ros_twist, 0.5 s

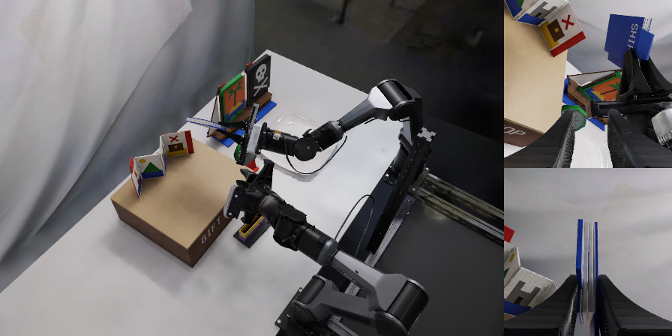R 413 113 327, 93 36 10, 23 -76 61, 13. L 276 203 312, 85 -41 -32, 2 -59 81, 25. Camera -109 693 1158, 36 -49 -79, -81 -59 0

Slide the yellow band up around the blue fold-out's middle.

right_twist: {linear: {x: -0.026, y: 0.012, z: -0.008}, angular: {x: 0.00, y: 0.24, z: 0.32}}
right_gripper: {position: 0.000}
left_twist: {linear: {x: -0.019, y: -0.008, z: -0.141}, angular: {x: 0.15, y: 0.08, z: 0.13}}
left_gripper: {position: 0.027}
